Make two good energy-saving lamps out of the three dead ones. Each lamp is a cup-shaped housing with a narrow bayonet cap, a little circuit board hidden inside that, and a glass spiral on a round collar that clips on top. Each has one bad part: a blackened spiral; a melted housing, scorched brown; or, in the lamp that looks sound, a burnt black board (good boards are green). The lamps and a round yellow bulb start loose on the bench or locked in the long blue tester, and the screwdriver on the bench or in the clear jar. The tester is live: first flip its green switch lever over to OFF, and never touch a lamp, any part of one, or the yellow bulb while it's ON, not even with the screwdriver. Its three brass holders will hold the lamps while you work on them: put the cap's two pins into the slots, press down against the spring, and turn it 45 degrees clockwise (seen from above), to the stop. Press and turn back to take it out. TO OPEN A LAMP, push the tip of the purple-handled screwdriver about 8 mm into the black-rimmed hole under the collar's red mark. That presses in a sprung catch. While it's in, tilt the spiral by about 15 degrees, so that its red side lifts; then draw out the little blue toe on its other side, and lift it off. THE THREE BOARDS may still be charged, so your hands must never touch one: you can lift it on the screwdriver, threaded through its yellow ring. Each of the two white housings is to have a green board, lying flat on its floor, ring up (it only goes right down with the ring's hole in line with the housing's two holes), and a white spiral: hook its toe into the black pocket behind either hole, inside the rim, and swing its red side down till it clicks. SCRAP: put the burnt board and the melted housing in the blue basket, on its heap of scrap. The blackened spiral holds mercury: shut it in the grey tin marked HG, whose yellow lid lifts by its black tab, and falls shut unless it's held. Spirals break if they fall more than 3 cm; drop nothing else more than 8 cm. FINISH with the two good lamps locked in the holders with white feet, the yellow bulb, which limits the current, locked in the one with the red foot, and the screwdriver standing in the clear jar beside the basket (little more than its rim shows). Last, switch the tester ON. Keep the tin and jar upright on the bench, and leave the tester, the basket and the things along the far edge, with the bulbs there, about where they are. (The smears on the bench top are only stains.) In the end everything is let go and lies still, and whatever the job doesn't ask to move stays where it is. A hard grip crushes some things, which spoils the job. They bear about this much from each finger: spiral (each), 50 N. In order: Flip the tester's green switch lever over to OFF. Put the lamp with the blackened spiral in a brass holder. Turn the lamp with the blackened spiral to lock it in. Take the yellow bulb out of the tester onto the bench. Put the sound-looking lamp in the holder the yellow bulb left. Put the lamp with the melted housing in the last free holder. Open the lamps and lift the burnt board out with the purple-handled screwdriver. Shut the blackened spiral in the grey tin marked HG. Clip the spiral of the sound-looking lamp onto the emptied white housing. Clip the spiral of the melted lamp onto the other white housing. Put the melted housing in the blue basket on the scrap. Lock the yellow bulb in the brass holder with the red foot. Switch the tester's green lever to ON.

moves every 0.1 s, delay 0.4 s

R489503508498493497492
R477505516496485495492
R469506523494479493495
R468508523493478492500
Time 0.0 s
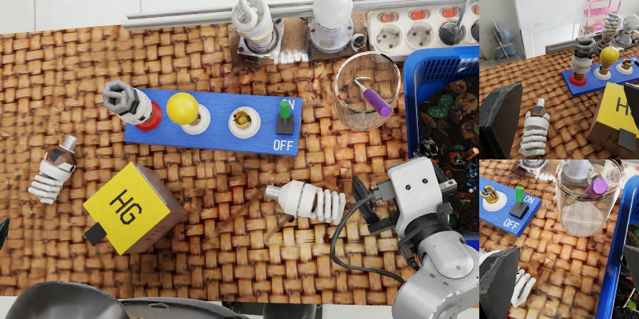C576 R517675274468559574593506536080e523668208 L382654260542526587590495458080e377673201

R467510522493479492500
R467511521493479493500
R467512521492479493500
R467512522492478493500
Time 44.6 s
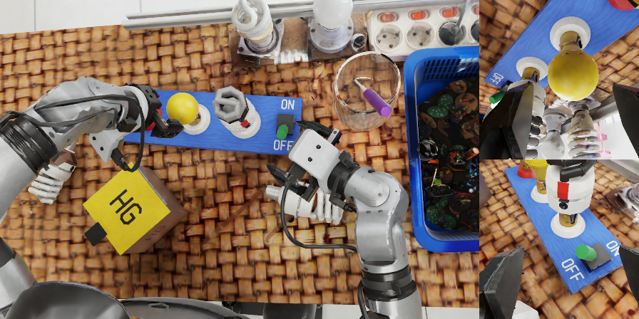C576 R480690285425545549556501583073e517675217 L438684298525595518437502578062e405618258

L503507504
L504509504
L504509505502500499500
L504508505
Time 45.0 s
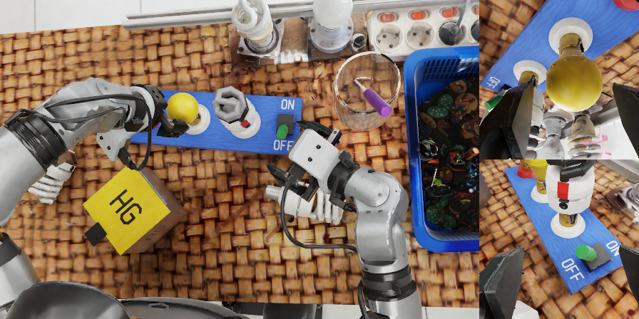C576 R480690285425545549556501583073e517675217 L439688299525595518437502578062e406620260

L504509505
L504505505
L502502504501500499478
L501499503501500499478
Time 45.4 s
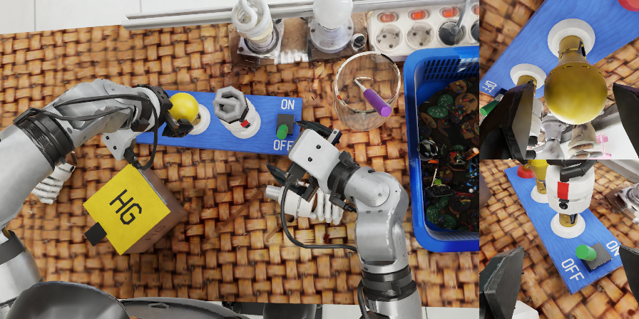C576 R480690285425545549556501583073e517675217 L440691300525595518437502578062e407622261

L500499502501500499486
L500499502501500500490
L501499501501500500490
L501499501501500500490
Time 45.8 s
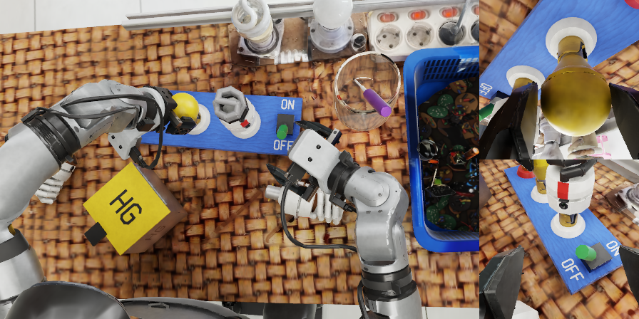C576 R480690285425545549556501583073e517675217 L440694301525595519437501578053e408624262

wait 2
L500502498499501500490
L499506497
L497509495498500501490
L497510495
L497507496498492502490
L498506495497484502490
L498506495497477502490
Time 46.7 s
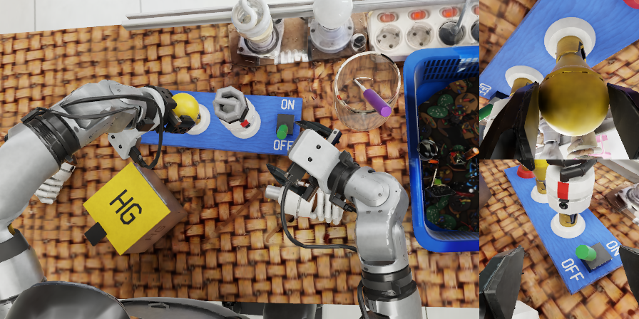C576 R480690285425545549556501583073e517675217 L440694301525595519437501578052e408624262

L497506495497475502490
L498506495497475501490
L498506495497476501490
L498506495498476502490
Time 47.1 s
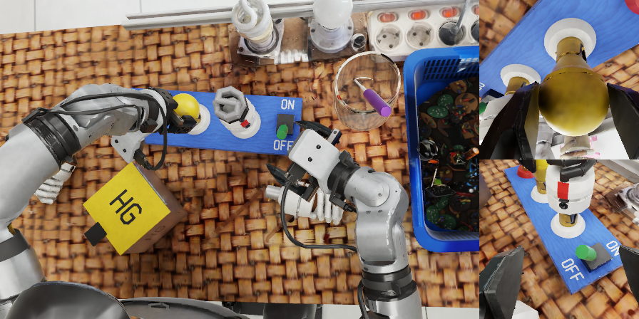C576 R480690285425545549556501583073e517675217 L440694301523595522429501571052e407624262

L498506495498476502490
L498506495498475502490
L498506495497475501490
L497506495497475501490
